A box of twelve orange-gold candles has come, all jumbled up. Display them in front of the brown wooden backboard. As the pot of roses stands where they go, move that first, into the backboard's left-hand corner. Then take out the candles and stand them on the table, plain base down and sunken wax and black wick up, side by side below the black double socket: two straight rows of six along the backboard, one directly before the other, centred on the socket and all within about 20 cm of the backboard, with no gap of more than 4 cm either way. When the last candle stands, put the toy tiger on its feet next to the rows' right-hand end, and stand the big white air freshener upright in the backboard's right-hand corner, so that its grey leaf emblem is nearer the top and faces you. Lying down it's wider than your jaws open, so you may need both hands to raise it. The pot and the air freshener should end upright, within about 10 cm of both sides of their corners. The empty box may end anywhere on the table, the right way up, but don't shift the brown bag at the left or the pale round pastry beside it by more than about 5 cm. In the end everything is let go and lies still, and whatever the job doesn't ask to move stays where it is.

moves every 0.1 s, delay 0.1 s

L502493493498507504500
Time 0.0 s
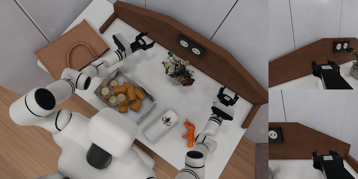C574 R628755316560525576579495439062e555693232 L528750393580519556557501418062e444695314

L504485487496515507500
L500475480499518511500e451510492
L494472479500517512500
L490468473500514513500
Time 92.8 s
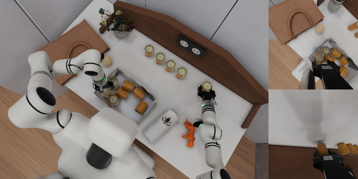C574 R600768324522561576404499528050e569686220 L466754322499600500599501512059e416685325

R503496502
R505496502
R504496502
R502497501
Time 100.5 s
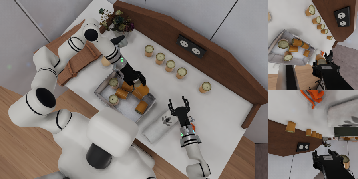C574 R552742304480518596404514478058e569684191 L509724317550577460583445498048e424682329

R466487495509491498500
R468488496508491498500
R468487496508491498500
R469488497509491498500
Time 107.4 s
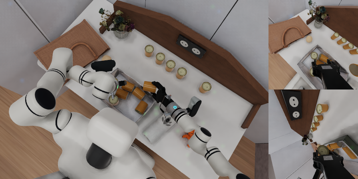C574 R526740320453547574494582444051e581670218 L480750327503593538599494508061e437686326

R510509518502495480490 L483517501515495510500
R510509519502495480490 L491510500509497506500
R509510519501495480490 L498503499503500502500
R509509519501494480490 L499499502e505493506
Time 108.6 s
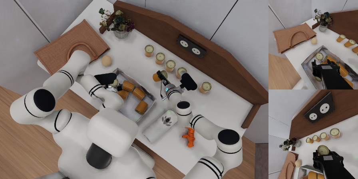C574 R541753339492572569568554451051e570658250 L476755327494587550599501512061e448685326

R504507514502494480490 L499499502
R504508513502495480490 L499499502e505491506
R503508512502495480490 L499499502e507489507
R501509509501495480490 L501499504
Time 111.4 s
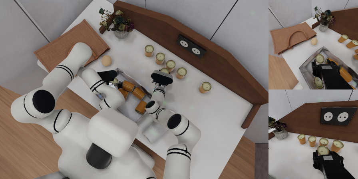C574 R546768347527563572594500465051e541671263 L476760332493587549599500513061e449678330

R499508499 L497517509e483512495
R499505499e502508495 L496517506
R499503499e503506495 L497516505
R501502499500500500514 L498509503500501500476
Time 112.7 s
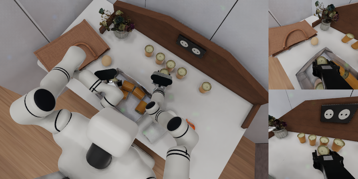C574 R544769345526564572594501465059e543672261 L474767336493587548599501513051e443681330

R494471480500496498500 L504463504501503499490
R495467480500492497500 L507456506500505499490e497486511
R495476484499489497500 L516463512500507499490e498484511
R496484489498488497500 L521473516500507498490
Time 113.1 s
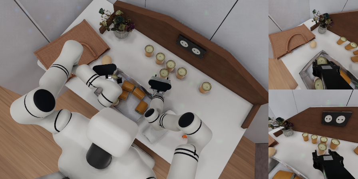C574 R540759337520564574597499475059e550663263 L478752338496587548600500507051e443676333

R495489490498488497500 L525476518500508498490
R497493495499493498500 L515485513501505499490
R495495494499493499500 L517492516501504499490
R488495490498489498500 L523495520500505500490
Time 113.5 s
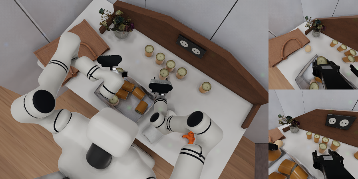C574 R537756334512566575599496488059e555657263 L485746343502588548600499497051e444670337

R487494488498487498500 L529493526501505498490
R493495494499492498500 L518495516501503499490
R493497493499493498500 L517500517501503499490
R486497490498490498500 L522505522500506500490
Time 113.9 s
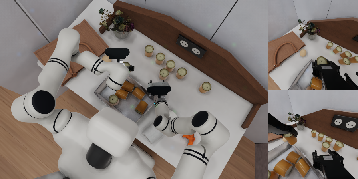C574 R532755330503567574600493502059e557653262 L495745350506588548600498491051e445667338

R483497487497487498500 L526505527501505500490
R491497493499492498500 L516502518e503503498
R490498493499492498500 L517506515500504499490e502506497
R484499491498489498500 L519514519500506500490
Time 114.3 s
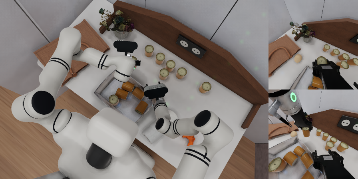C574 R527754326494569572598492516059e558650262 L503747358509587548599498484051e447666338

R481499489497487498500 L522515525501505500490
R490499493499492498500 L515509515500503500490
R488500492498492498500 L513513513500504500490
R481501489497488498500 L515522516501507501490
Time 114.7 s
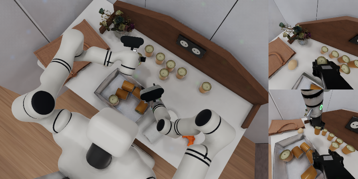C574 R520754322486572568595490530059e558648263 L510753366512587547597499477051e450668336

R479500490498487498500 L515522517501507501490
R478501489497485497500 L509524509501505500490
R472502486496482497500 L505527504501504500490
R470501487496480497500 L500519499
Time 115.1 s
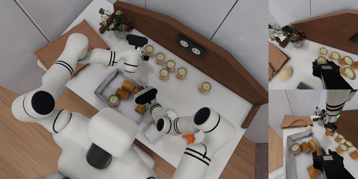C574 R511755318475575561587490548059e556645264 L515761371515586548595499470051e452670334

R470501488497481497500 L500506499
R472501490497481497500 Le498505498
R471502489496480498500 Le498505498
R474502491496480497500
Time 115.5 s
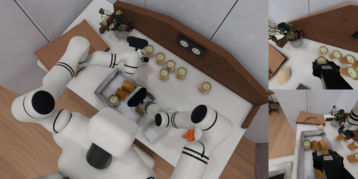C574 R497755312460580546567491574059e554643265 L515764370516587548595500469051e452673333

R478503492496481497500
R487502495497489498500
R491503496497490499500
R486501495497486499500
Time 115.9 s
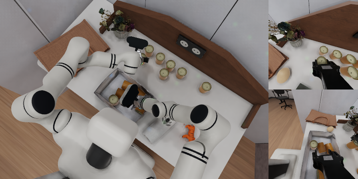C574 R489755310454582533550493586059e553644265 L515764370516587548595500469051e452673333

R490502497497489498500
R492503495496489498500
R491500497497488499500
R493501497497491499500
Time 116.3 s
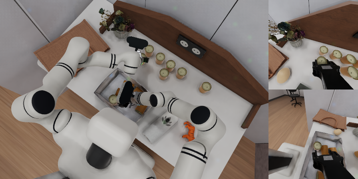C574 R486755310451584523536495593059e553648265 L515764370516587548595500469051e452673333

R495502496497493499500
R493500498497490499500
R493498500497487499500
R493498499497488499500
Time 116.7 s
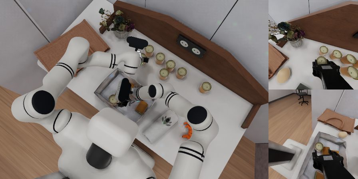C574 R484754310450586513522498598059e551651266 L515764370516587548595500469051e452673333

R496500498498494499500
R497501498
R498501498
hold
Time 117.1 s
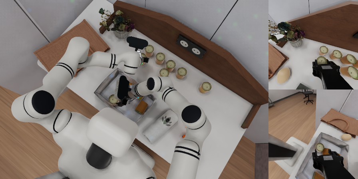C574 R482754310450586507514500599059e548653267 L515764370516587548595500469051e452674333

hold
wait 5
L500504500
L500508500502500499490
L500508500
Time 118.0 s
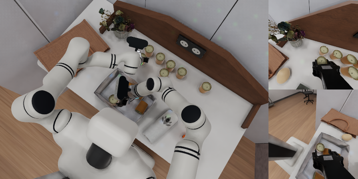C574 R482754309450586507514500599059e547653267 L515765371516586548595500469051e452674332

L500508498
L500507500
L500505499
L500505499
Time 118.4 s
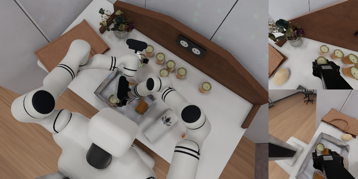C574 R482754309450586507514500599059e547653267 L514768371516586549595500469051e452676331

L501506500
L500505499
L500502499
L500502498500500500514
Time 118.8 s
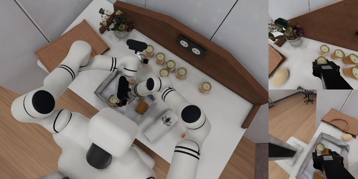C574 R482754309450586507514500599059e547653267 L515769371516585550595500469051e452677330

L500502498500500500510
L500502498500500500508
hold
hold
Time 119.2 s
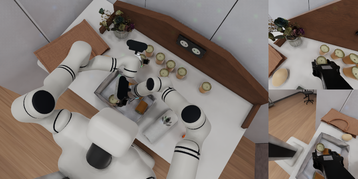C574 R482754309450586507514500599059e547653267 L515769371517585550595500469060e452677330

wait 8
R499503501
R497507501
R496509500499500500500
R496510499
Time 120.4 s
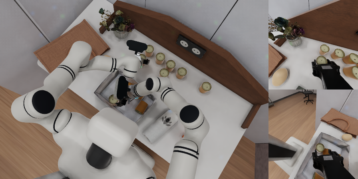C574 R481755310450586507514500599059e546654267 L515770371516585550595500469060e452677330

R496510499
R496507498499500499500
R496507499
R495507500
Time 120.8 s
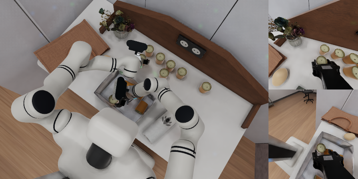C574 R480759310451587506514501599059e543658268 L515770370516585550595500469060e452677330

R495509500
R495509500
R496508499
R495507499
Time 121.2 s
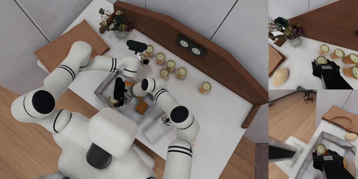C574 R478762310451587506514501599059e540660268 L515770370516585550595500469060e452677330

R495508500
R495509499
R494508499
R496505499
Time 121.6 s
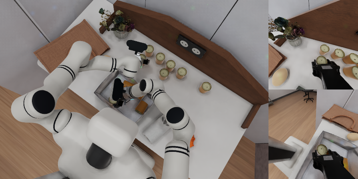C574 R477765310451587506514501599059e538663267 L515770370516585550595500469060e452677330

R496504500
R496505500
R495506500
R495507499
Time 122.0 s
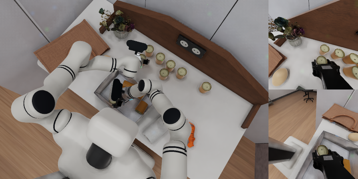C574 R475767310451587506514501599059e535665267 L515770370516585550595500469060e452677330

R498506500
R501504501500500500477
R502504501501500499478
R501501500500500500486
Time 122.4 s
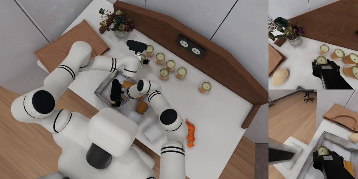C574 R474768311450586506515501599052e533667267 L515770370516585550595500469060e452677330

R502501499500499500486
R502501499500500500486
R502501499
R502501500
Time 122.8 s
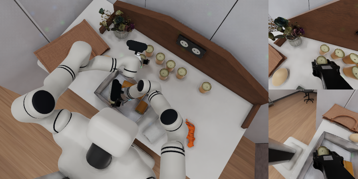C574 R474768311450586506514501599052e534667267 L515770370516585550595500469060e452677330

R502501500
R502501499
R502501499
R502501500
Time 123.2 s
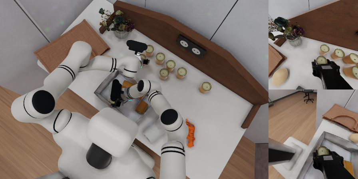C574 R474768311450586506514501599052e534667267 L515770370516585550595500469060e452677330

R502501500
R502501499
R502501499
R502489500 L498488495
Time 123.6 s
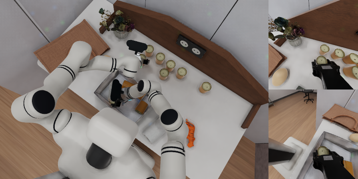C574 R474768311450586507514501599052e535665267 L515770370516585550595500469060e452676331

R502477500 L496475489
R503470502503504499490 L496466487497501500500
R507471504507509497490 L496464487495502500500
R516472504510512497490 L497471488490504499500
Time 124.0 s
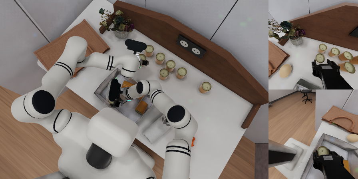C574 R474761309452587509519500598052e539657269 L513761365516587546595499468060e449673334

R521473505512514498490 L498481487484505498500
R528475504511515499490 L496487486484504497500
R529475503510514501490 L496491484485504497500e481495505
R522481504507510501490 L497495487489503498500e487500501
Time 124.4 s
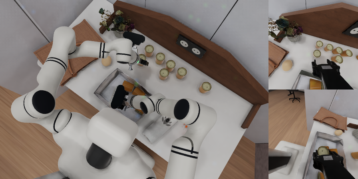C574 R486752308460586532542486590052e542636270 L512753356522595522591489460060e442666339

R522486502505509501490 L496497486491502498496
R529487502505511501490 L495499481490504499500
R535488500505512501490 L496499478488504498500
R534487502505511502490 L497499477489503498500
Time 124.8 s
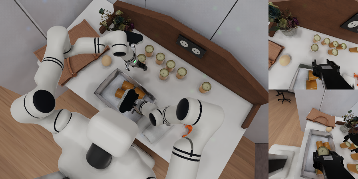C574 R495749307464583542553482583052e543629268 L511753349524597509589482458057e438666339

R536490501504511502490 L495500475489503498500
R537492502504511502490 L495500472489505498500
R524494502503508502490 L496500483493503498500
R525495502502508502490 L497501482493502498500
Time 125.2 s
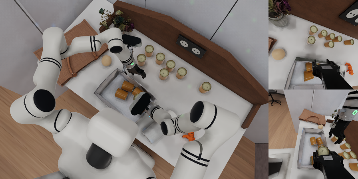C574 R510745306469580551565479572052e552628264 L509753338526596491586472457057e434668339

R531495502502509502490e520499490 L497502474491504498500
R540496502502510502490e524499486 L497504467490505497500
R525496503502506502490 L498503478493503498500
R526497503501507502490 L499504478493504498500
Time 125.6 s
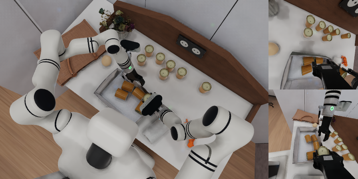C574 R522744306473578556573479565052e559628260 L507754328528593478583465456057e431671337

R532497503501509502490 L501506473491505497500
R540497503502511502490 L500509468489505498500
R528498502501507501490 L500506479493503499500
R528499503501507501490 L503509484494504498500
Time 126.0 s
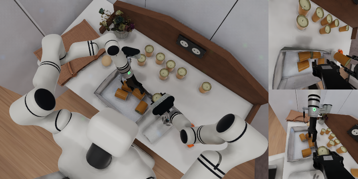C574 R532744306477577559580481557052e566629255 L507757318529590466579458455057e431674335

R533500504501509502490 L506514483493506497500
R541501504501511502490 L508517480491505498500
R528499503501507501490 L506510486494503499500
R527500503500507502490 L504503494
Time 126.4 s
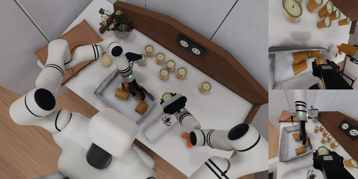C574 R545744306483576562587482546052e573630248 L509763311528585455574451454057e435679333

R532502504500509503490 L502499499
R543503504500511502490
R528502501500507501490
R528503502499507501490
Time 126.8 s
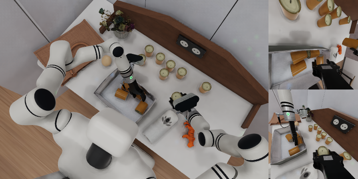C574 R557745307487576564593486535052e578632241 L509763311528584455574451455057e436679332

R532505504498509502490
R542506505499511501490
R528504501499508501490
R527507501498509501490
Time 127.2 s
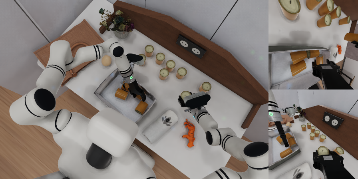C574 R567747308492577563596490525052e581634237 L509762310528584455574451454057e436679332

R531509505498511503490
R533509505498511502490
R535515500495513502490
R530517502494515503490
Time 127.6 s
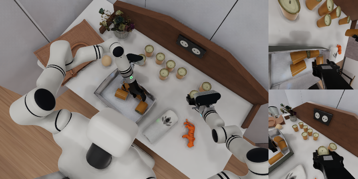C574 R579750310498579561599495509052e583638234 L509762310528584455574451454057e436679332

R522512502496510502490
R514514500496510502490
R515516499495512502490e491504517
R509512504496510502490
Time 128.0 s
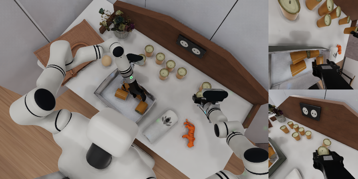C574 R589758308507584553599499489052e582643235 L509762310528584455574451454057e436679332

R501507510500504501490
R502511501
R501511499
R501509499
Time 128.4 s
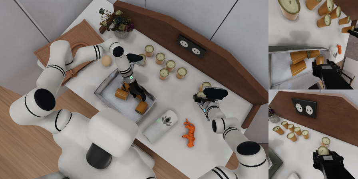C574 R590761311508584553599500485052e581646238 L509762310528584455574451454057e436679332

R501508499
R501507501
R502508500499501500490
R502507498
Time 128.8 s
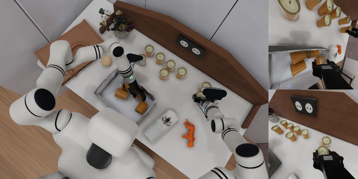C574 R590764311508584553599500485052e581649237 L509762310528584455574451454057e436679332

R500502500
hold
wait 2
R501503501
R500507501
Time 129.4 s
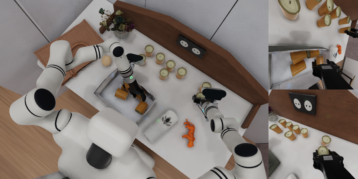C574 R590765311508585552599500484052e581651237 L509762311528584455574451454057e436679332

R500508499
R499507498e501511493
R501507499499500500490
R502508496
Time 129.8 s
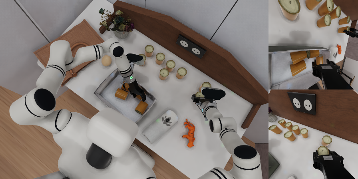C574 R590767312508585553599500484052e581654235 L509762310528584455574451454057e436679332

R501508496
R500507498
R500505499
R500502499
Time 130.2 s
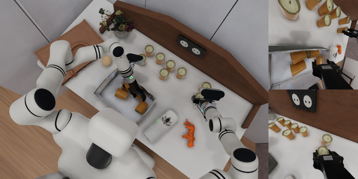C574 R590769311508585552599500485052e581658234 L509762311528584455574451454057e436679332

R500502498499500501514
R500502498499500500510
R501503496500501500508e499495506
hold
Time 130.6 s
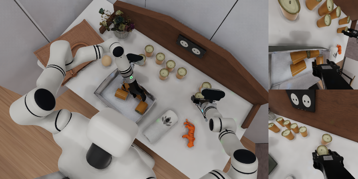C574 R590771309508586551599500485060e581658233 L509762311528584455574451454057e436679332

R499497505
hold
hold
hold
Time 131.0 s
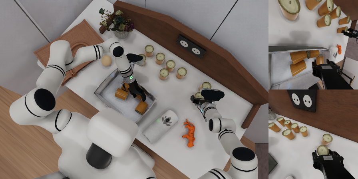C574 R590770311508585552599500485061e581658234 L509762311528584455574451454057e436679332

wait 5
L501504499
L502507497
L503509495500500499500
L503510495
L502510495
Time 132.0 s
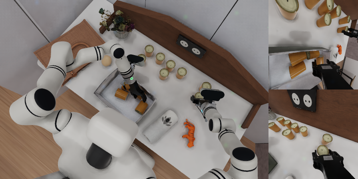C574 R590770311508585552599500485061e580658234 L510765310529584455573450454057e437681331

L503510495
L503510494
L503509494
L503509494
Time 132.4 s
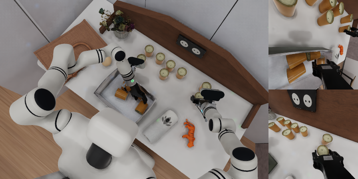C574 R590770311508585552599500485061e580658234 L512768308529584455573450454057e438682330

L502507496
L502507496
L503508495
L503509494
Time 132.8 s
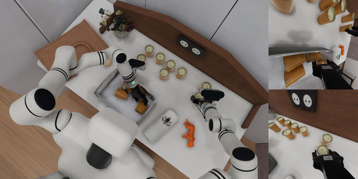C574 R590770311508585552599500485061e580658234 L512771307529584455573450454057e440683329

L503508495
L503507496
L503507496
L503507495
